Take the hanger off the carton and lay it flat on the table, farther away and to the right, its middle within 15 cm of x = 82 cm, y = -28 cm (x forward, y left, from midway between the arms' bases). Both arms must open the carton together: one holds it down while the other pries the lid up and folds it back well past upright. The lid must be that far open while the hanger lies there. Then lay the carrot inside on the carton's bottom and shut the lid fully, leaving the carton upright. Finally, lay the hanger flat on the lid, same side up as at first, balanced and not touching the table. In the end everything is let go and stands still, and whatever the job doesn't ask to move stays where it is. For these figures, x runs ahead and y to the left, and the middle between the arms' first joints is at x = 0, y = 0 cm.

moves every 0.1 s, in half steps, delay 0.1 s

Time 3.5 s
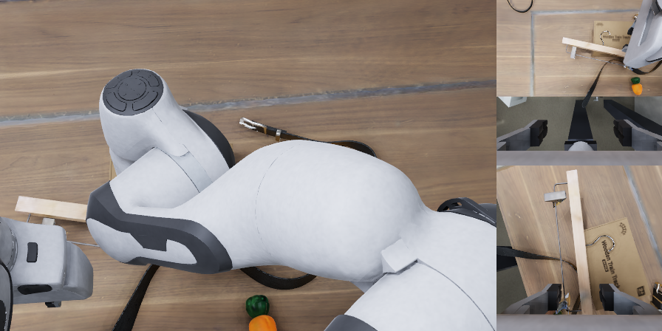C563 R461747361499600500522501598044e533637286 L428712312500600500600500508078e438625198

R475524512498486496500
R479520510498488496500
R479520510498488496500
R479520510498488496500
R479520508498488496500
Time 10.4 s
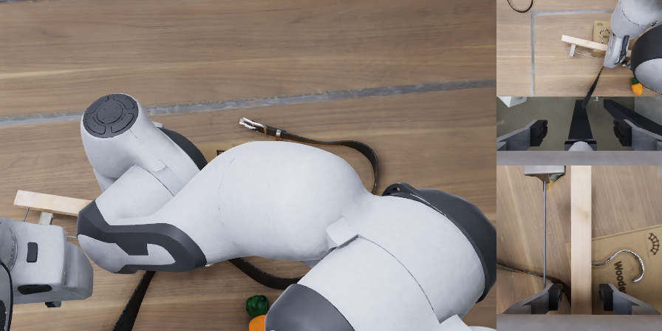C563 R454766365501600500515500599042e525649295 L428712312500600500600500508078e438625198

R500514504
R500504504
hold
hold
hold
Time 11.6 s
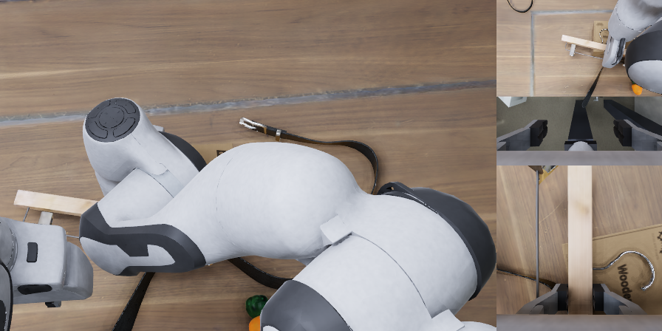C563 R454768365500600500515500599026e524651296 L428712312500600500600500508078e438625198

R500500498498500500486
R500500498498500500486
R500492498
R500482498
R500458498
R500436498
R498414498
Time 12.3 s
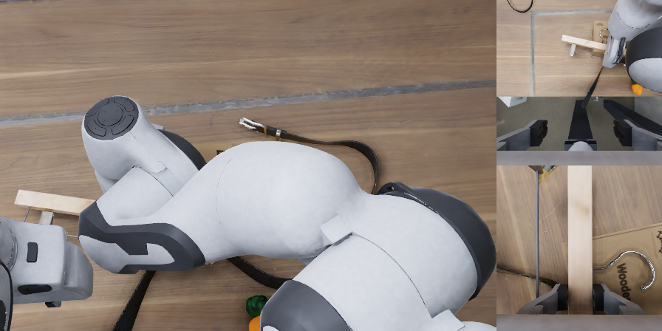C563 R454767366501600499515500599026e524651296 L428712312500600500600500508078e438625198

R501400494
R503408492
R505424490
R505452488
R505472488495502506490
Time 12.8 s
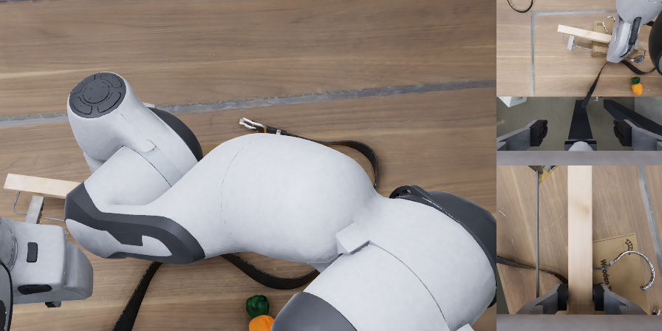C563 R454754367503600501514498599026e526646292 L428712312500600500600500508078e438625198

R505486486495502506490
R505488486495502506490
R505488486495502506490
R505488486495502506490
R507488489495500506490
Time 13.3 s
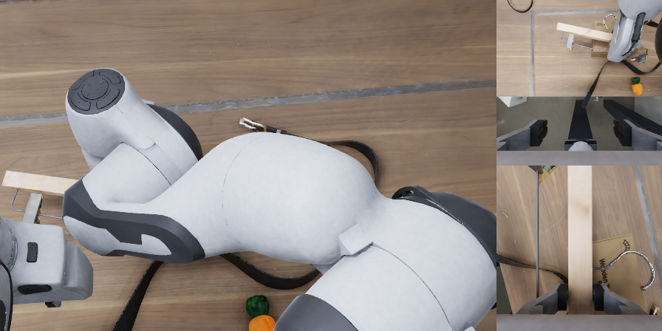C563 R453753366502600501515499599026e527645292 L428712312500600500600500508078e438625198

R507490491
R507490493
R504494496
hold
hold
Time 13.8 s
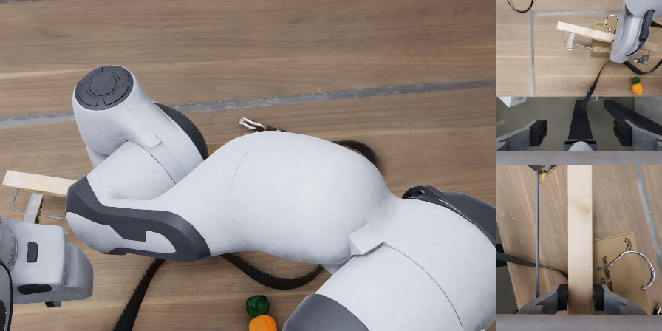C563 R455751365501600499515501599026e528644291 L428712312500600500600500508078e438625198

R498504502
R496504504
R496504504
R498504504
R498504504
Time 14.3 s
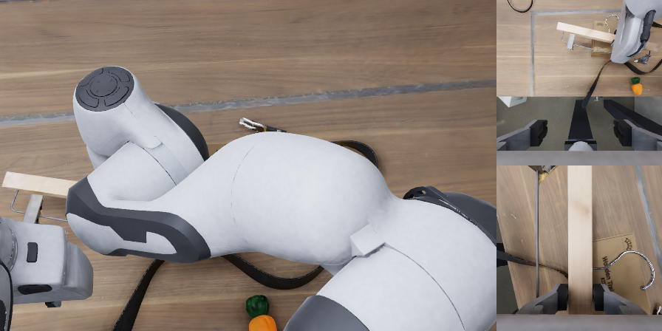C563 R455751365500600499515501599026e529643291 L428712312500600500600500508078e438625198

R498504504
R498504502
R498504502
R511504511500504500490
R526504519500506500490
R551502533500512500490
R572502543500514500490
R578500544500516498490
R584498543500516498490
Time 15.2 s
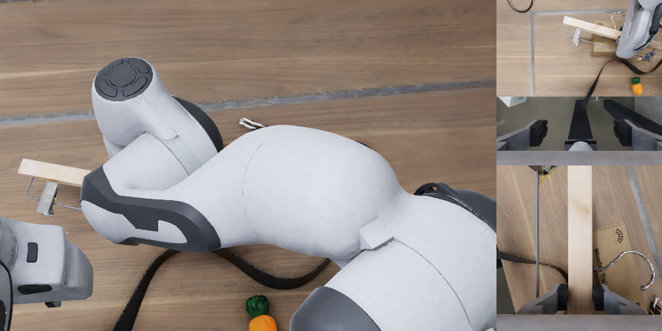C563 R461752370500600499520501598026e530643292 L428712312500600500600500508078e438625198

R584494541502516498490
R586492541502516500490
R564490527502512500490
R566490525500512500490
R570490525500514500490
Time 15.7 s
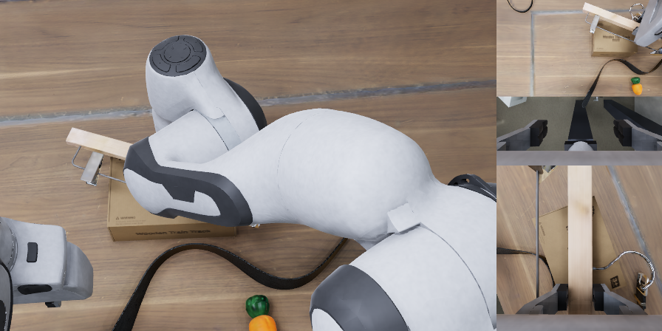C563 R476753379500600499530501595026e535643295 L428712312500600500600500508078e438625198

R579492532500516498490
R564492525500512498490
R568494527500512498490
R567496529500514500490
R577500534500516500490
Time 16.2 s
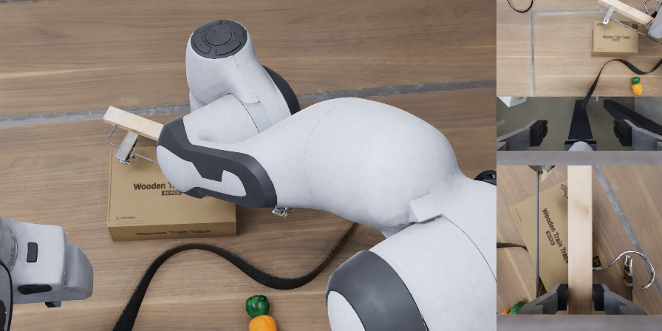C563 R488754385500600499538501593026e539643296 L428712312500600500600500508078e438625198

R562498526500512500490
R563502530500512500490
R565504533500512500490
R572506539502516498490
R557506534502512498490
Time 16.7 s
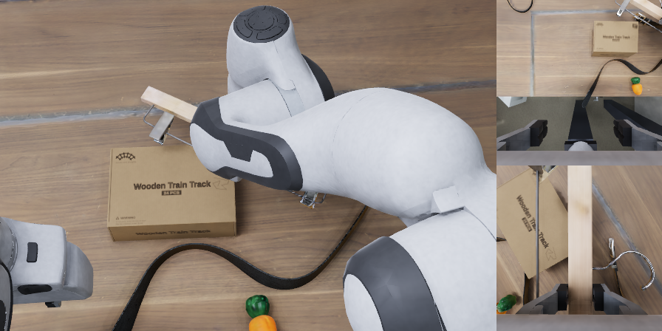C563 R501754391500600499546501589026e543643298 L428712312500600500600500508078e438625198

R558508538500512500490
R560510542500514500490
R569512549500516500490
R554508544500512500490
R557510548500512500490
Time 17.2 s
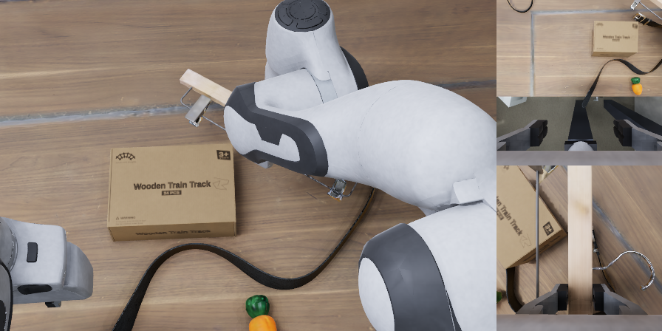C563 R515756397500600499554500584026e547644300 L428712312500600500600500508078e438625198

R559510552500512500490
R569510557500516500490
R554508548498512500490
R557510548498512500490
R561510548498514500490
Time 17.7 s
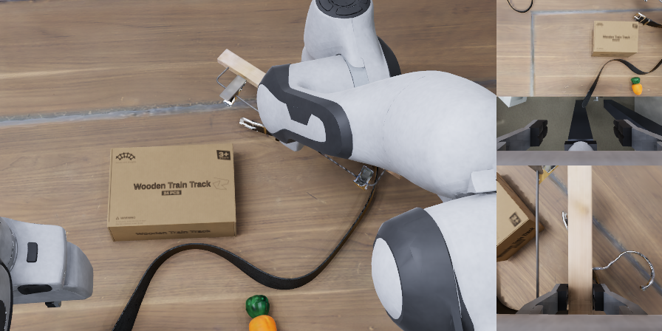C563 R527757404499600500561500579026e550647303 L428712312500600500600500508078e438625198

R571510553498516498490
R556508544496512498490
R558512546496510498490
R559516548496510500490
R569520553496510500490
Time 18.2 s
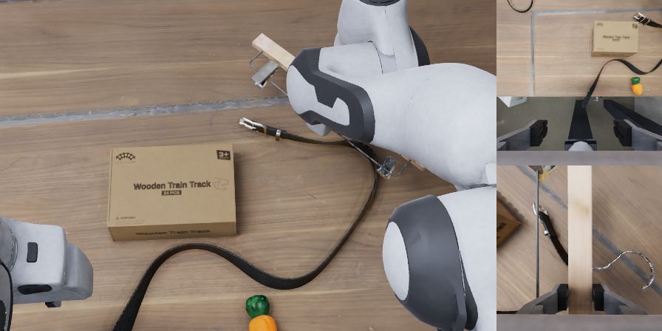C563 R538759410500600501567500574026e553651306 L428712312500600500600500508078e438625198

R577530554496508500490
R581536554498506500490
R581542554
R554532542
R552536541
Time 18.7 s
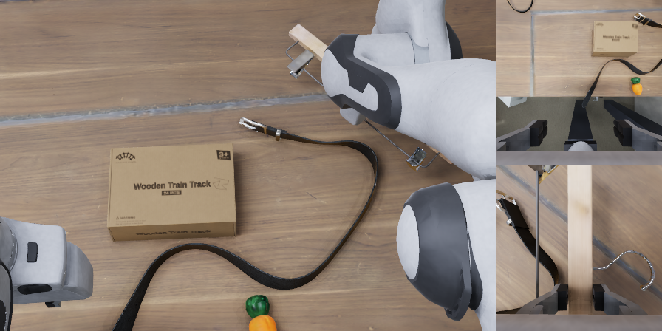C563 R553764417499600501570500571026e558658311 L428712312500600500600500508078e438625198

R552540541
R552538541
R550548541
R544556539
R531556535 L504502502500500500495
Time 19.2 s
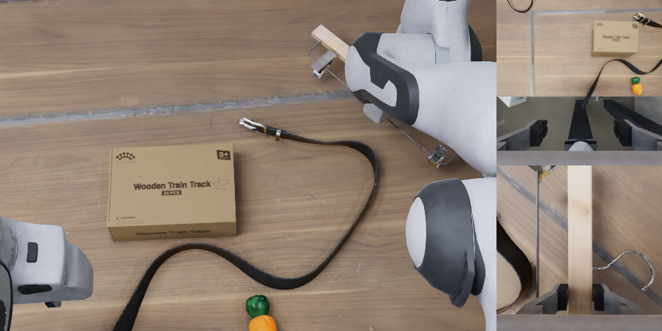C563 R562772423499600501570500571026e562666316 L428712312500600500600500508078e438625198

R521552532 L506504505500500500495
R517542532 L526520521502500500488
R515532532 L547534535502500500495
R515522528 L565548549502500500484
R514518523 L579560556
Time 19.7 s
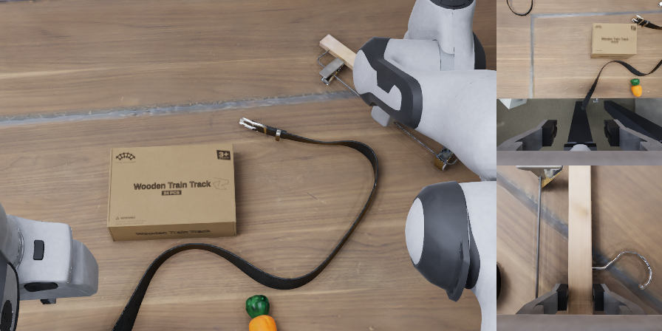C563 R567780427499600500570500571026e564676319 L431713315499600502600501507058e438623201

R512520521 L580566560500500498495
R507518515 L559550548498498498507
R505518513 L559546550498498498493
R501514508 L561544554500498496492
R501512508 L570548559500498496495
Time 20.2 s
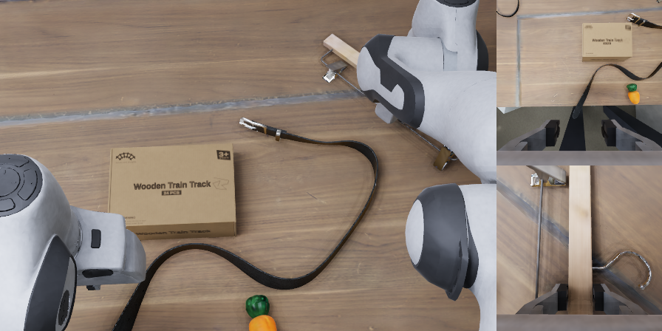C563 R568781428499600501570500571026e565679320 L441722322498600502600502506042e438620212

R501510506 L557540548500498496508
R501508506496500498520 L541530532
R501508506496500498520 L524516521
R502508504496500498519 L513506513
R501506506 L511502509
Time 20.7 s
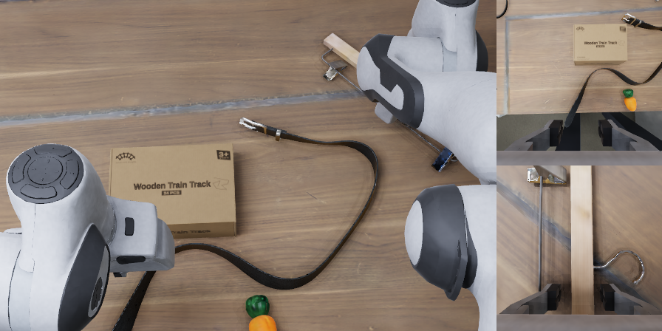C563 R568782429499600500570501571045e565680320 L448727327498600503600501506042e438618222

R502504504 L509502507
L509504507
L508504505
R498488500 L526520519500498500492
R498478498 L545534535500500500492
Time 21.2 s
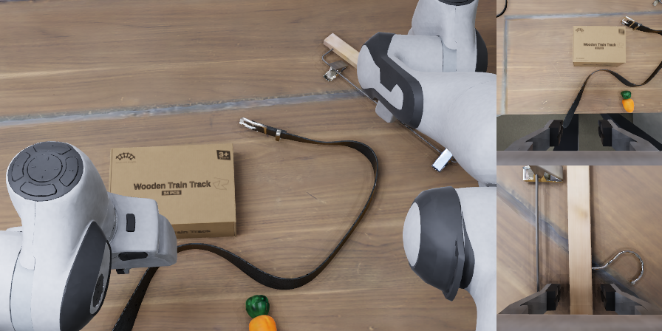C563 R569783430499600499570501571046e565682321 L449727328500600503600500507040e438618224

R498470498 L561546548500500500495
R500474496 L550540541500502500507
R497458492500500502500 L550544545500502500491
R491444489500498502500 L548544547500502502491
R487428487500496504500 L553546552
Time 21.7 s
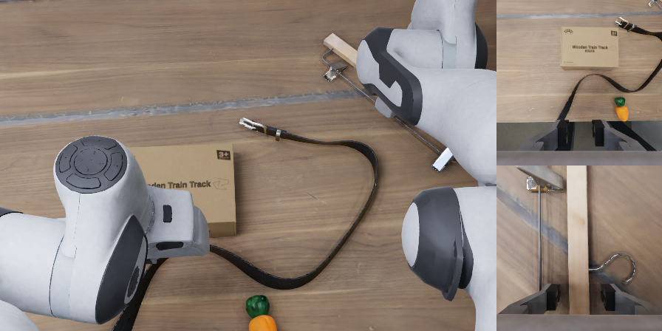C563 R568779431500600500570500571046e564681321 L460735336501600504600499508015e440619237

R488438483 L540534542502502504508
R472444475501492510490 L540540544502504504492
R457452468502488518490 L539544548504504504491
R445454462504484522500 L545552553503504506495
R457464464504488519507 L534540542503504506508
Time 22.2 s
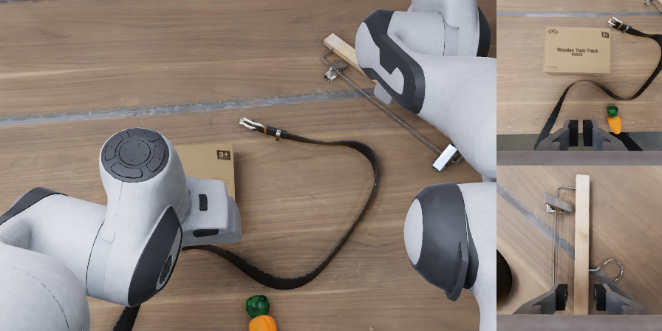C563 R564771432496600501567502574031e564676319 L469741342502600505600498508008e442621249

R455462463508486521496 L536548542502504504495
R450464461510484525500 L536554544504504504495
R440462458511480529500 L539560548504504504500
R454468461508486523500 L528548539504504504506
R448464459508484525500 L528554539504504504500
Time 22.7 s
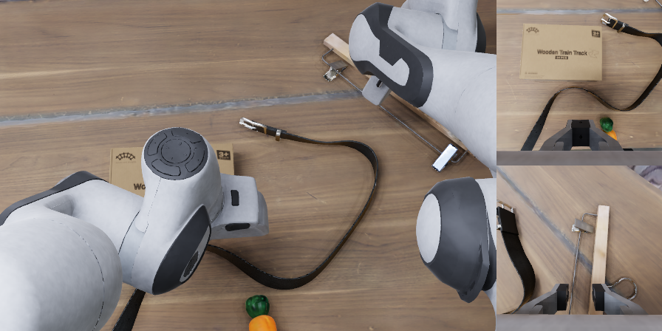C563 R554766429482598505558507581027e566669317 L479752349502600506600498508000e444626264

R438460458509482527500 L526560543503504506500
R434460457511480529500 L524558543505504507500
R424454454513476531494 L518564542505504507500
R418450452513474533494 L510566539503504506500
R432456455511478527495 L499554532503504506500
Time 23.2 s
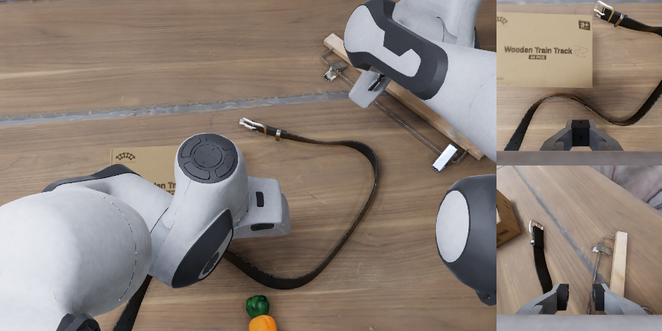C563 R544761427466594507547511587020e569665315 L486762353501600507600498507000e447632274

R428456453513478529500 L491550529504504504500
R424458452515476530496 L487546527506504505500
R434464453512480525500 L484534522506504505500
R429474451513478527492 L484526518503504506500
R421484448513476529500 L486518517503504506500
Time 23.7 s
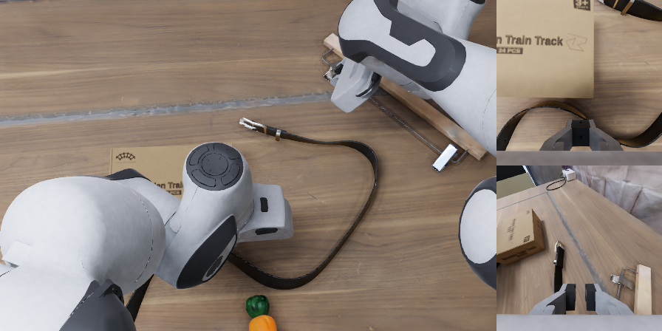C563 R529755422446584506531513594010e573662313 L487773356502600506600498508000e449639282

R434490453512480525500 L486508515503504506500
R430504453513478527500 L486500515505504507500
R424516454515478530500 L485496513505504507500
R432518459513480527500 L485494513505504507500
R426524458513480529495 L485494511506504505500
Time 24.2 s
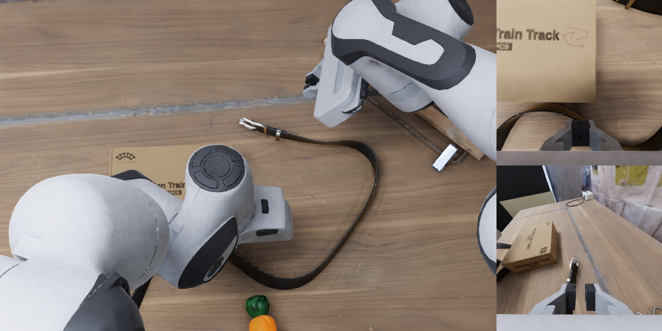C563 R518756417433574503516510598010e576664313 L487775357501600506600498508000e450640284

R420524460515478532495 L485494511506504505500
R429516463513480529500 L485494509504504504500
R423516464513480529500 L489494505
R423516466513482529500 L496494502
R434508473512486523500 L500494500
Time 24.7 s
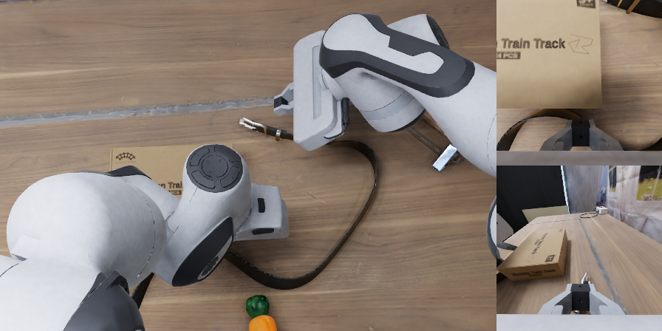C563 R505762411421562497501506600000e579671315 L485775358500600508600500506000e450640284

R438510480508490519500 L500496498
R445510488507494513500 L500496498
R449506491507496511500 L498496498
R450506495505498507500 L498496498
R452504497506498505500 L496496498
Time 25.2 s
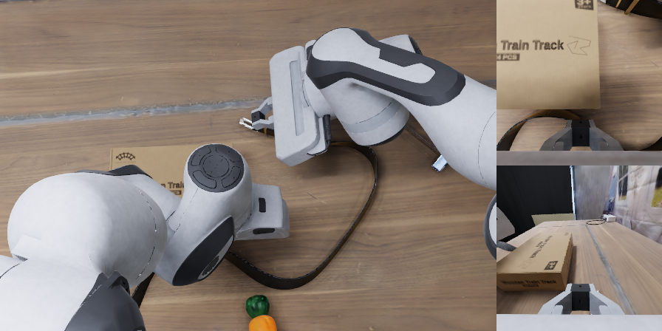C563 R497767408416554494494503600000e580678318 L485774358499600509600500505000e450640284

R456502498 L496496498
R460500498 L496496498
R464500498 L498498496
R470496499 L498498496
R472496499 L498500496
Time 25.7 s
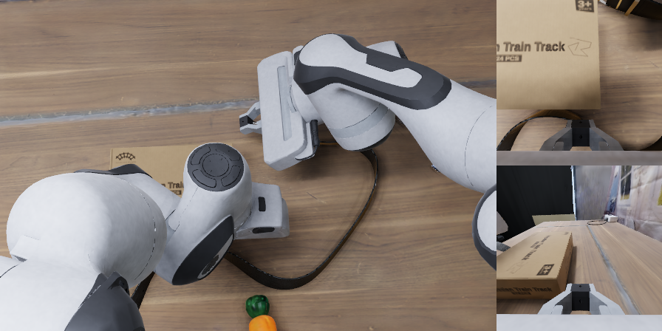C563 R492770408416553493494503600000e577681319 L485774358499600509600500506000e450640284

R470496499
R470496499
R474494497
R478492498
R482490498
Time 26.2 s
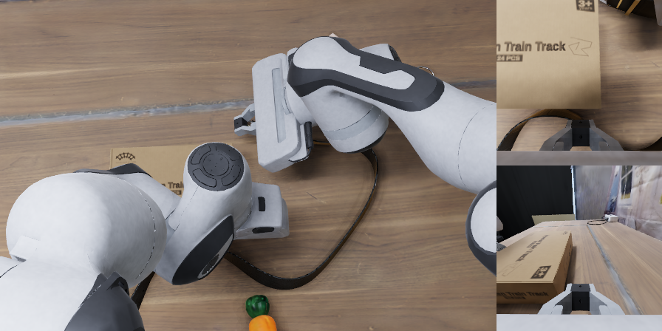C563 R490771408416553493494503600000e576682319 L485774358499600508600501506000e450640284

R484488498
R484488498
R484488496
R488492495
R495496493
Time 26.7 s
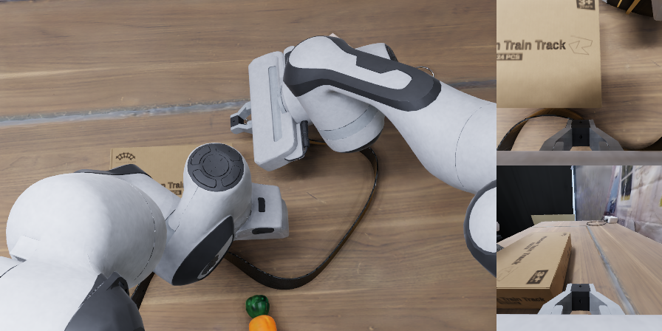C563 R488770408415553494494501600000e576683320 L485774358499600508600501506000e450640284

R501500494
R503500492
R505500494
R505500494
R504498496
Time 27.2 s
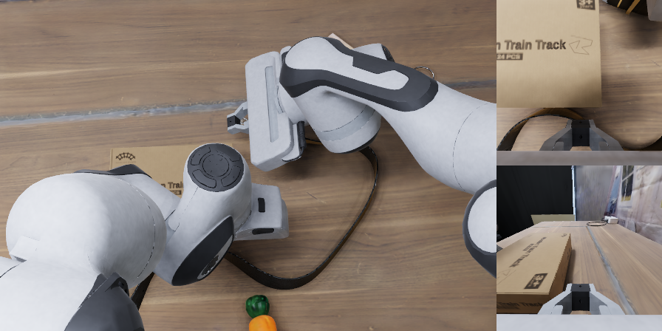C563 R487770408415553495494500600000e575682320 L485774358499600508600501506000e450640284

R506498497
R506496497
R504496498
R504496498
R500496498
R500496498
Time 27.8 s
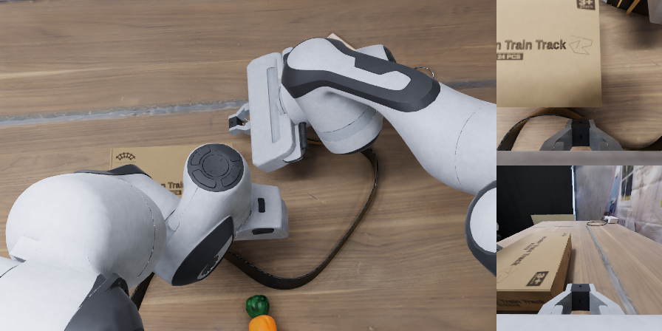C563 R488770408415553495494500600000e576682320 L485774358499600508600501506000e450640284

R500496498
hold
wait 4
R498504498 L502504504
R494506495 L501506506
R491510489 L501514512
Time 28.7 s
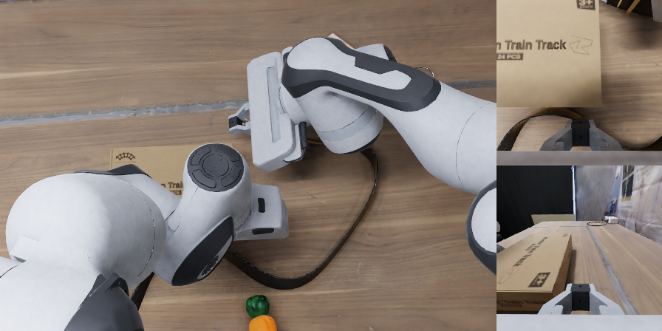C563 R488769407415553494494500600000e576682319 L485774358499600508600501506000e450640284

R489512485 L500520518
R490512483 L502522524
R492508481 L501524528
R495504485 L501522532
R499500488 L501522534
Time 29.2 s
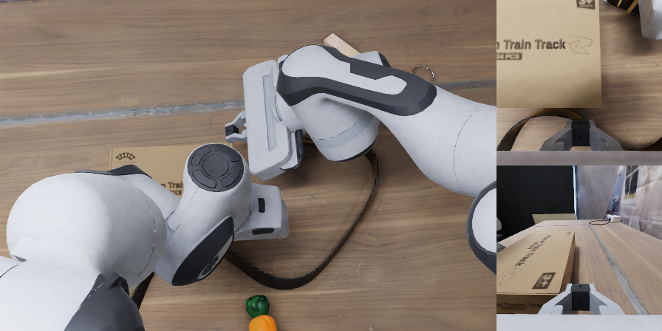C563 R486771404416554493493501600000e576682319 L485774358499600508600501506000e450640284

R501498494 L499520532
R500496498 L499520528
L498518524
L498518522
L498514522
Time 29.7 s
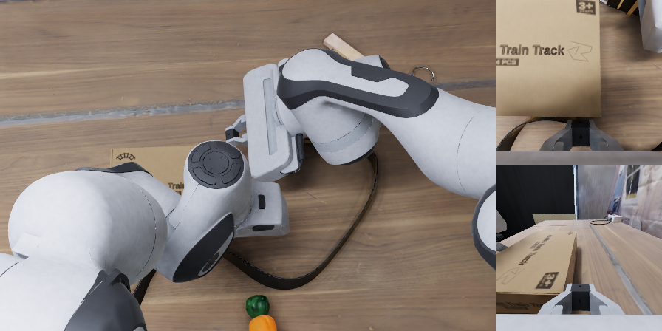C563 R486771403416554493493501600000e577681319 L485775360499600508600500506000e450641285

L498508522
L498496520
L498482518
L498468516
L499456512
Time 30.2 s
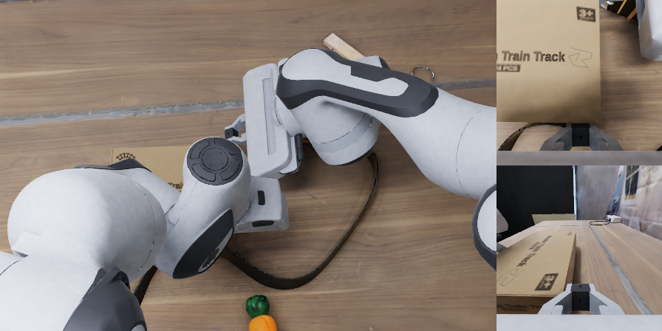C563 R486771403416553495494500600000e577681319 L485774361499600509600500507000e450641285

L499444514
L499436514
R498502496 L496434518
R498502496 L496436520
R499504494 L496438524
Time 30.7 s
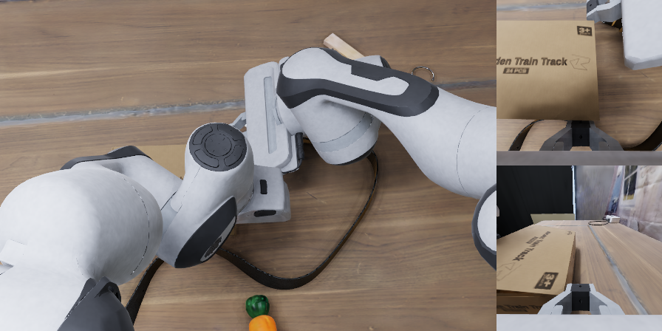C563 R486771404416553495494500600000e577681319 L485767362498600509600501506000e449638281

R497504494 L495440526
R497504494 L497444528
R498504496 L497450530
R498504496 L499462526
R498504496 L500472524
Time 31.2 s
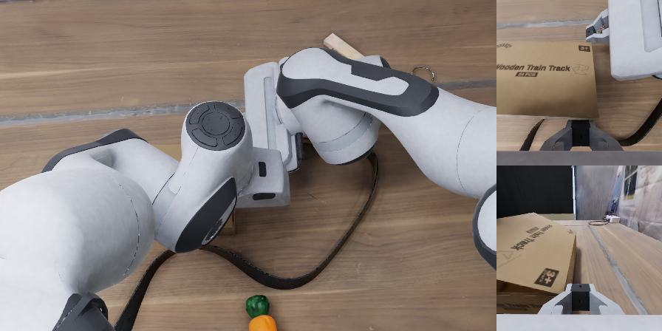C563 R486771404416553495494500600000e577681319 L484757365498600509600502506000e447634277

R498504500 L500482516
R498504502 L501486512
R497504510 L502484504
R498504518 L502482498
R498504524 L503478492
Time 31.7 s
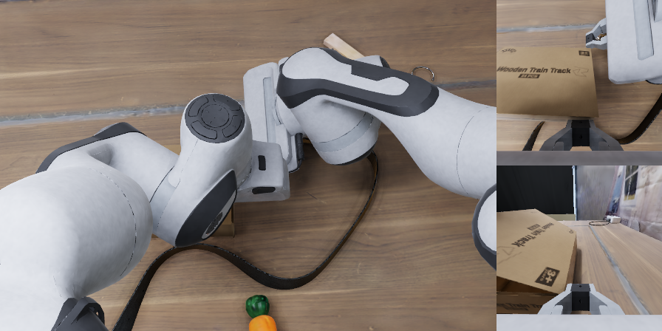C563 R486771403415553494494500600000e577681319 L484755365498600509600502507000e447633276

R499504530 L503476486
R499504532 L494482479496500496500
R500504536 L487488473496502496500
R512502537502506498500 L464500456499502492500
R526498537502506498500 L445508446501504488500
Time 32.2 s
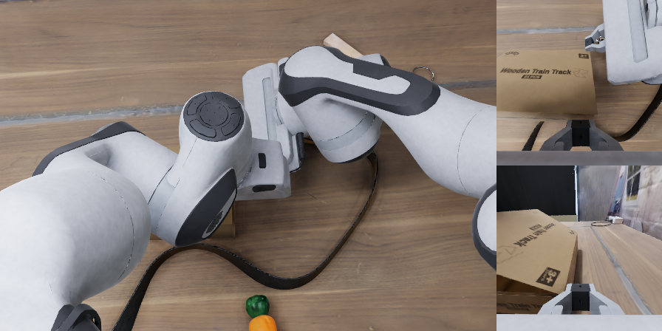C563 R486770403415552492492501600000e577681319 L484753364499600510600501507000e446632274

R543494528502506498500 L430516437506506484500
R558486522502506498500 L420520432508506485500
R557484518502506498500 L436514441507506489500
R550482487 L437522447515504491500
R539478456 L440528456521504492500
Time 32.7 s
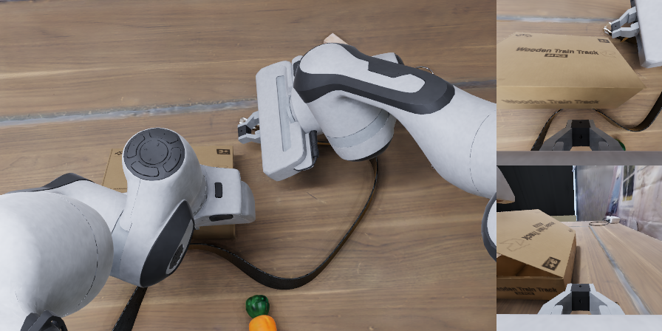C563 R492771404415552493493502600000e580680318 L472758356506599514600493505000e442630271

R525478456 L455524465519504494500
R520478442505504494500 L452532473520504498500
R517478435505504494500 L449540483524504500500
R513480433505506494500 L453544491528504503500
R515480435505506494500 L463546492524504502500
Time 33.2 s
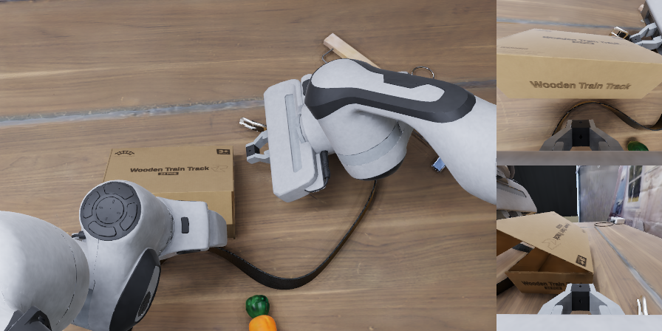C563 R495769392414551492492502600000e587674314 L463763352509596528599489504000e440630272

R516482445505506494500 L477544492518504504500
R516482457505506494500 L484534496512506503500
R515482471505506494500 L488526501510506503500
R514484483507508495500 L486520503508506505500
R513484493506508497500 L488516501508504505500
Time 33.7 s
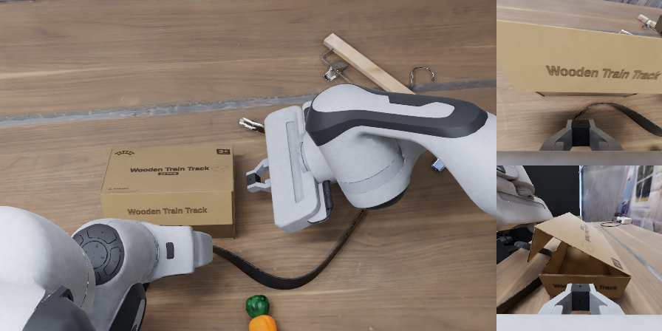C563 R495768380415551491491503600000e591669310 L458768351509592538599489503000e443633277

R510486499506508497500 L490514499506504505500
R512486501504506496500 L494512497504504504500
R512486503504506496500 L494510499
R512486505504506496500 L494510499
R511484507507508495500 L494510499
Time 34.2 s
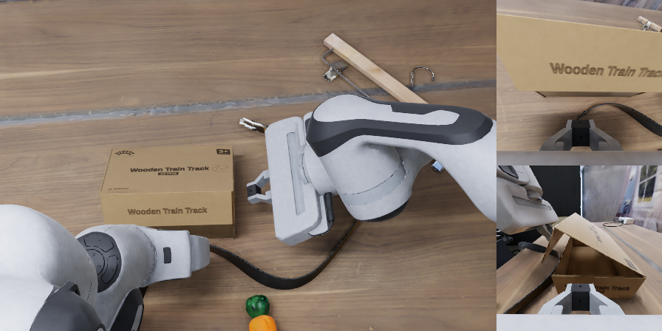C563 R496768375415551491491503600000e593667309 L458769351509591540599489502000e444635279

R511484513507508495500 L494510499
R510486517507508495500 L494510499
R510486521506506497500 L496508500
R510486523506506497500 L498506500
R510486525506506497500
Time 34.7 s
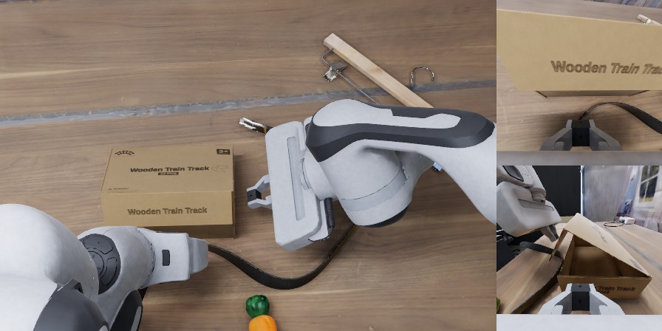C563 R496767373415552491491503600000e594666308 L457770351508591540600491501000e444635279

R510486525504508496500
R508488523504506496500
R506492517
R503496510
R499500506
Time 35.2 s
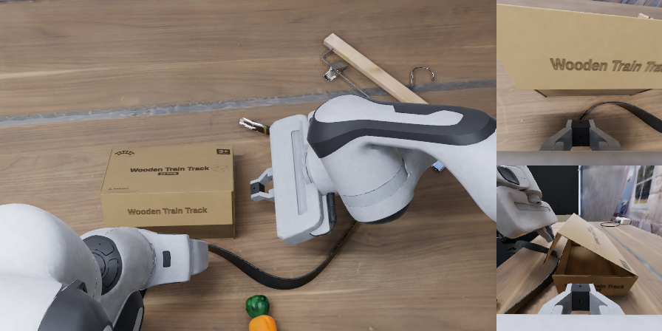C563 R497766375416553495494500600000e594665307 L457771350508591540600491501000e445635280

hold
R498502502
R498502502
R498502502
R498502502
R498502502
R498502502
R498502502
R498502502
R490504501 L501500508
R484504500 L501500512
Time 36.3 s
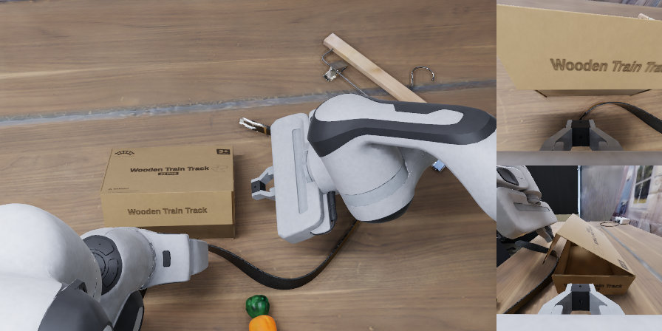C563 R497765376416554495494500600000e594665307 L457771351508591540600491501000e445636280

R470506497 L502504522
R458506496 L501508528500502500500
R450508497 L501510532
R446508497 L499514534
R454508499 L497516532
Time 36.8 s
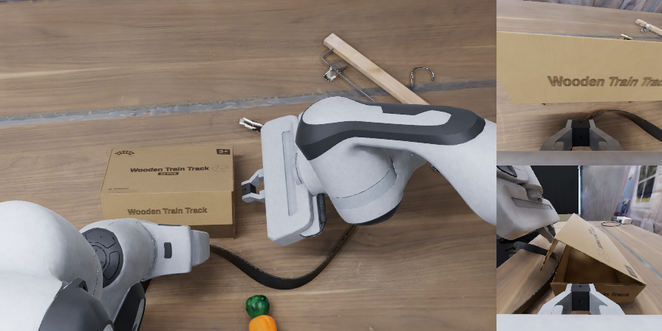C563 R493766374416554495494500600000e592665308 L457769354508590542600491500000e445636280

R461508504 L497516528
R475510506 L500516520
R485514509 L501516512
R491518507 L501516506
R493522507 L500514502
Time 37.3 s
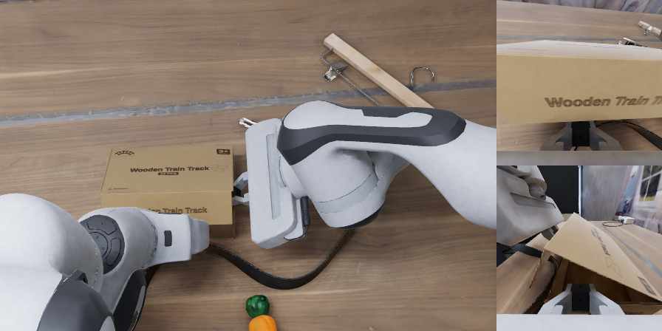C563 R487767374416554495494501600000e589667310 L457770358508590542600491501000e444637282

R493522505 L500514502
R495520506 L500512502
R495516506 L500510502
R495512506 L500508502
R495512506 L500496502
